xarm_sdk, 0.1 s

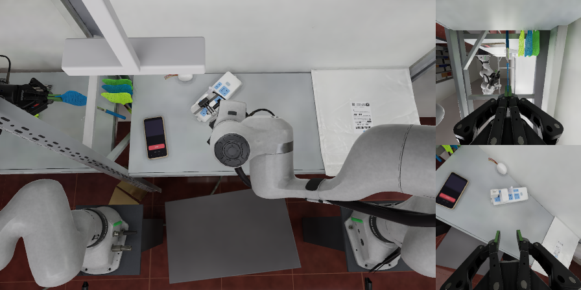R 301 33 498, 44 -1 -90, 57 -76 29, 45. L 415 586 460, 1 -98 -18, 100 2 -1, 3. Camera 19 66 1364, 25 0 -97, -2 -100 0
right.set_servo_cartesian([301.4, 32.5, 498.3, 162.0, -19.5, 43.1])
right.set_gripper_position(417)
left.set_servo_cartesian([415.1, 586.3, 460.5, -176.9, 79.5, 94.0])
left.set_gripper_position(30)

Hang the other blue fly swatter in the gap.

right.set_servo_cartesian([303.6, 32.4, 501.3, 163.2, -20.4, 43.3])
right.set_gripper_position(425)
left.set_servo_cartesian([422.1, 525.0, 433.7, -179.9, 66.5, 90.2])
left.set_gripper_position(0)
